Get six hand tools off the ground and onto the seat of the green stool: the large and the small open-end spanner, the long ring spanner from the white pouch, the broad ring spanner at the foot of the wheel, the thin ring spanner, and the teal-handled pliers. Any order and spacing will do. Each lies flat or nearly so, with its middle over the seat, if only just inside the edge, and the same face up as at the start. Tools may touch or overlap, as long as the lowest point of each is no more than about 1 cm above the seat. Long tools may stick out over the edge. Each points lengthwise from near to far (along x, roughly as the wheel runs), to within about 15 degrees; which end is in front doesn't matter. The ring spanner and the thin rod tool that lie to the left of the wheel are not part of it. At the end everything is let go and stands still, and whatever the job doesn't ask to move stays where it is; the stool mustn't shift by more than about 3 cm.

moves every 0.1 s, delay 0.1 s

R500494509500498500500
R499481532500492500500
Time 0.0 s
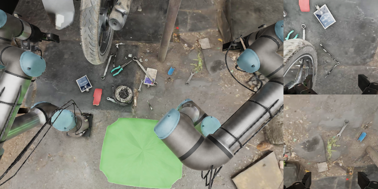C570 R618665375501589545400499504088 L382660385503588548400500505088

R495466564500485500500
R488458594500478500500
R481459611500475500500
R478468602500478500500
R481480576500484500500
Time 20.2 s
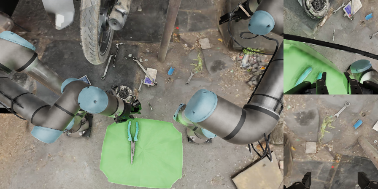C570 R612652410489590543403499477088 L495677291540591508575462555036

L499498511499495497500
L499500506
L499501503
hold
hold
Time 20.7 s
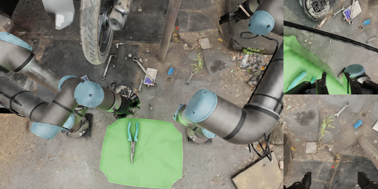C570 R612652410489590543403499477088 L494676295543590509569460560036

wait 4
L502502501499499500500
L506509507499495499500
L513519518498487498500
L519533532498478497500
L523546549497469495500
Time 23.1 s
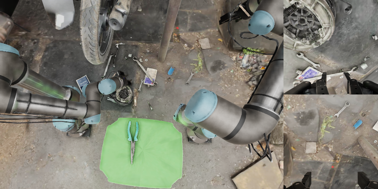C570 R612652410489590543403499477088 L476734370526577558435470570036

L414532548503463485500
L415527540503466486500
L416523534504467487500
L424519528504471488500
L441513520503478491500
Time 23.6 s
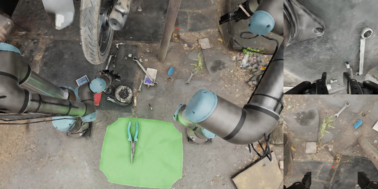C570 R612652410489590543403499477088 L450744385513572568410480538036

L460508512502485494500
L477504507501492496500
L488502503501496498500
L494501502
L497500501
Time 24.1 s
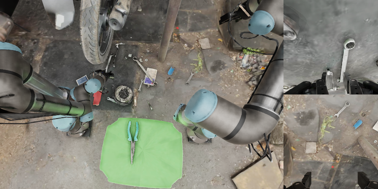C570 R612652410489590543403499477088 L439747389507570571404486524036

hold
hold
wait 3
L498504504
L495507508
L493511512
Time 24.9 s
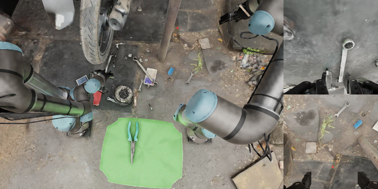C570 R612652410489590543403499477088 L438747389507570571404486523036

L492513514
L491514516
L493511513
L493511514
L492512514
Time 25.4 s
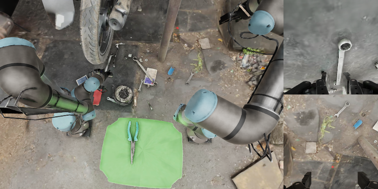C570 R612652410489590543403499477088 L435750393507570571404486523036

L492513515
L491513516
L491514517
L493511514
L496513513
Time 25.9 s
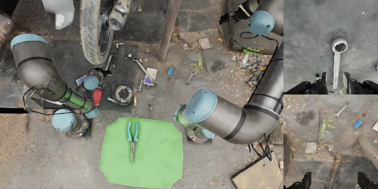C570 R612652410489590543403499477088 L432754398507570571404486523036

L498515513
L500517513
L501518514
L501516512
L501513510
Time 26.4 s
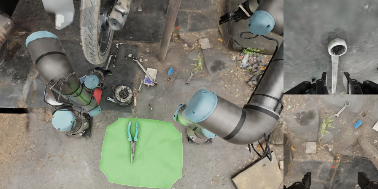C570 R612652410489590543403499477088 L431759401507570571404486523036

L501509507500500500464
L501506504500500500464
L501504503500500500464
L502502501
L502501501500500500480
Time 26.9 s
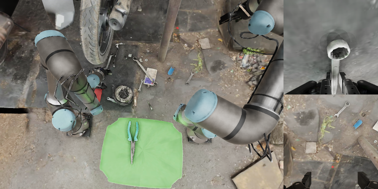C570 R612652410489590543403499477088 L431761403506570571404486522017

L502501500499500500486
L501499500499500500486
L501498500499500500486
L502494496
L504490491
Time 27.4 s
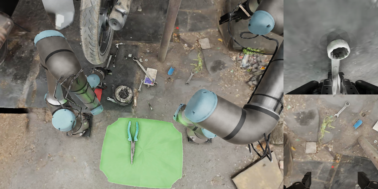C570 R612652410489590543403499477088 L431761404506570571404486522015

L505486488
L506484485
L506483484
L506482483
L505486486
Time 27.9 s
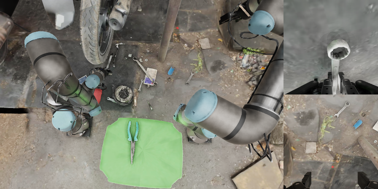C570 R612652410489590543403499477088 L433757400506570571404486522015

L505486486
L505486486
L505485485
L505483484
L506483483
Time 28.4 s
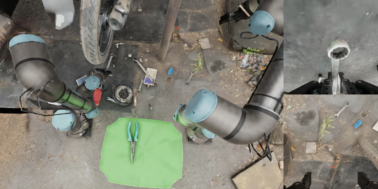C570 R612652410489590543403499477088 L434753396506570571404486522015

L506482483
L505486486
L505486486
L505486486
L505485485
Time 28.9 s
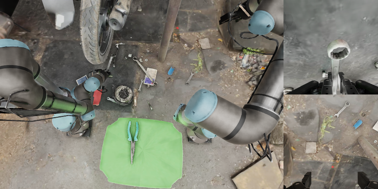C570 R612652410489590543403499477088 L436749391506570571404486522015

L505484484
L505483483
L505483483
L504486486
L503491490
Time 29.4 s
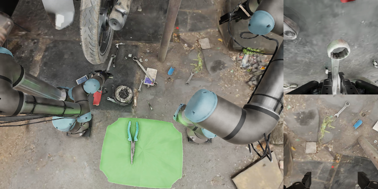C570 R612652410489590543403499477088 L437744387506570571404486522015

L502494494
L502497497
L501498499
hold
hold
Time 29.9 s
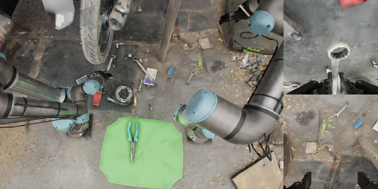C570 R612652410489590543403499477088 L438742385506570571404486522015

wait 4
L503499499
L511498497499500499490
L523495493498500498490
L538491487496500497490
L553486480495500496490
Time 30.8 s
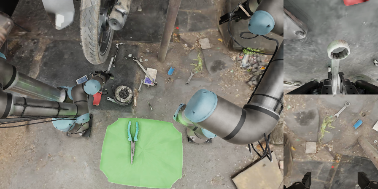C570 R612652410489590543403499477088 L440741384507570571403487523015

L565480472493500495490
L574473464492500495490
L580466454491500494490
L581459445490499495490
L579452436490499495490
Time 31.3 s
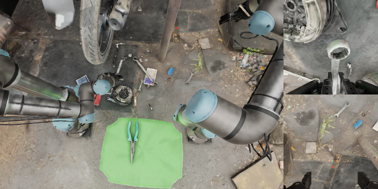C570 R612652410489590543403499477088 L458736377510574566403492523015

L573446429490498495490
L564440424490498496490
L553435421490497496490
L542432420491496497490
L530431422492496498490
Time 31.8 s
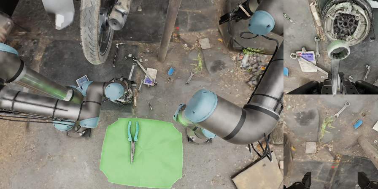C570 R612652410489590543403499477088 L482719355513581558402501522015

L519433427493496499490
L509436434494496499490
L502441442495496500490
L497449451496496500490
L494458462497497500490
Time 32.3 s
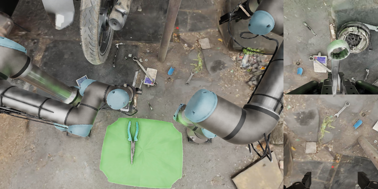C570 R612652410489590543403499477088 L488699334513584552402504518015

L494469473498498500490
L495480483
L497489490
L498494495
L499498497
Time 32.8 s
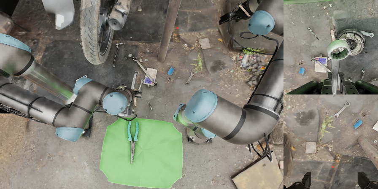C570 R612652410489590543403499477088 L487690326512585551401504516015

L499499499
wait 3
L504499493500499501490
L515495473500498503490
L531490444502497506490
L544487409505496510490
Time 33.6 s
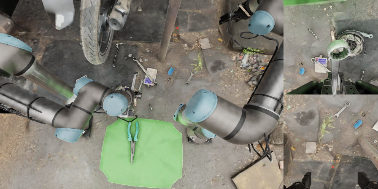C570 R612652410489590543403499477088 L488689323510586551401503515015

L552486376509495512490
L542490394508496510490
L538492376512495509490
L530496366515495508490
L521498392513496506490
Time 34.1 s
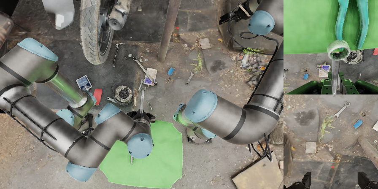C570 R612652410489590543403499477088 L501685293499582557401492510015

L514501386515497504490
L507504394515498503490
L503505410514498502490
L500505435510499501490
L499504460507499500490
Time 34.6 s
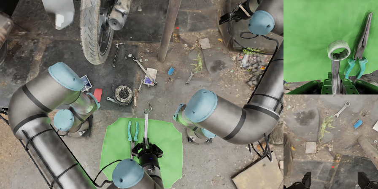C570 R612652410489590543403499477088 L506685260494573568401486505015

L499503479504500500490
L500502490
L500502495
L501501498
hold
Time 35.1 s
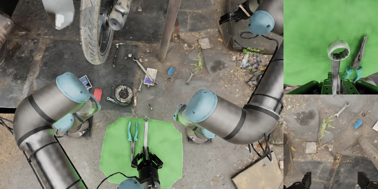C570 R612652410489590543403499477088 L505686252493570571401486504015

hold
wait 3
L500505501
L500510501
L500514501
L499516501
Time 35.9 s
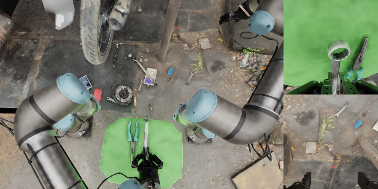C570 R612652410489589543403499477088 L506687252493569572401486504015

L499515500
L499513500
L499512500
L499509500500500500516
L500507500500500500516
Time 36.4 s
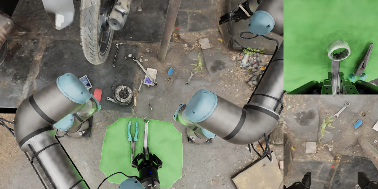C570 R612652410489589543403499477088 L506691252493569572401486504015

L500504500500500500516
L500503500500500500516
L500500500500500500506
L499499500
L499492500
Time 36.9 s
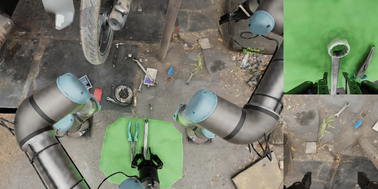C570 R612652410489589543403499477088 L506692252494569572401486504031

L499486500
L499481500
L500479500
L500483500
L500488500
L500492500
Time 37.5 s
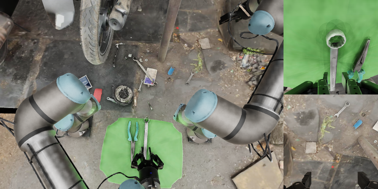C570 R612652410489589543403499477088 L506688252493569572401486504031

L499495500
L499497500
hold
hold
hold
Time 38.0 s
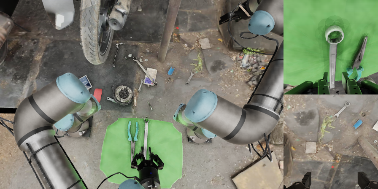C570 R612652410489589543403499477088 L506686252494569572401486504031

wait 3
L500501511499496498500
L498499542499487493500
L492497585498474486500
L480497630498460478500
L481497614498465481500
L465500636499457476500
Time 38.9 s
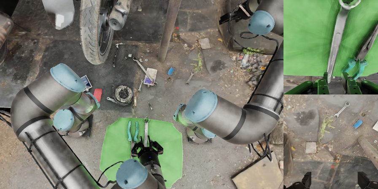C570 R612652410489589543403499477088 L504685269488572569401496487031

L470501601499467482500
L454505617501460478500
L441509622502456476500
L449508598502464481500
L444510592502465481500
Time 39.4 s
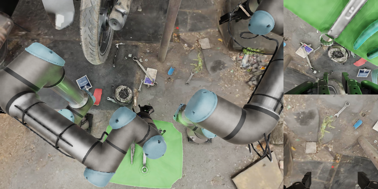C570 R612652410489590543403499477088 L493686304478576561416517448031

L453509570502472485500
L465507549502480490500
L477505530501487494500
L488503517501493497500
L494501508501497498500
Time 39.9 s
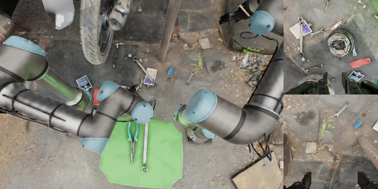C570 R612652410489590543403499477088 L480688324473578556436529429031

L497501504
L499500502
hold
hold
hold
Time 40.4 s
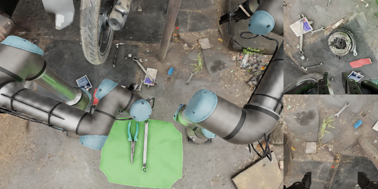C570 R612652410489590543403499477088 L479689326473578556438530427031

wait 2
L502502503500498500500
L506508511500491497500
L512517525501482493500
L519529543503470488500
L522541564505458483500
L522553587507448479500
L516564610509439477500
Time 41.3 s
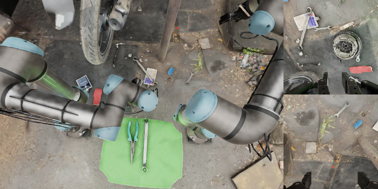C570 R612652410489590543403499477088 L483695335468580551458536417031

L510553591508451481500
L499560606510446481500
L486567619512442480500
L485554597510453484500
L471562611512448483500
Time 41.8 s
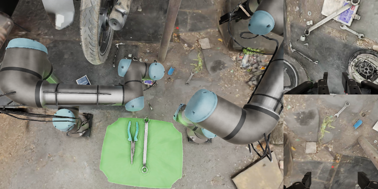C570 R612652410489590543403499477088 L485712366460583538518548414031

L456567618513445483500
L461554595511456487500
L448559600512452487500
L438560598513452488500
L449547576510463491500
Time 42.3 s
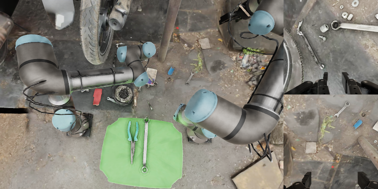C570 R612652410489590543403499477088 L474730397457586527564550442031

L444547573510464491500
L447542562509468492500
L455534550507474494500
L467524534505482496500
L480515521503489498500
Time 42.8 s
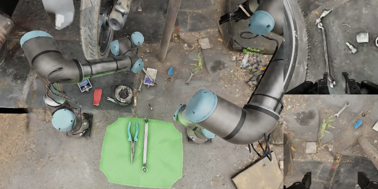C570 R612652410489590543403499477088 L458744418456588520584548474031

L490508511502494499500
L495504505501497499500
L498502502
L499501501
hold
